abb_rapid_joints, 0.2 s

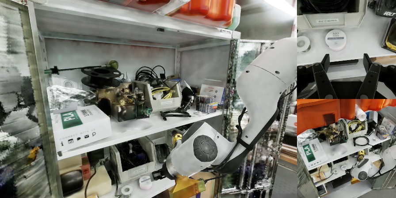R joints -28 42 40 -119 -129 149 119, 634 151 107, 66 -2 -75, -4 -100 -1, 65. Camera 172 452 572, 87 -45 -21, -46 -89 0
MoveAbsJ [-28.0,42.4,40.4,-119.0,-129.1,149.1,118.7], vmax, fine, tool0;
g_MoveTo 64.8;

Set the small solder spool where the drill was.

MoveAbsJ [-25.6,49.3,39.0,-110.0,-131.1,158.1,106.7], vmax, fine, tool0;
g_MoveTo 65.5;
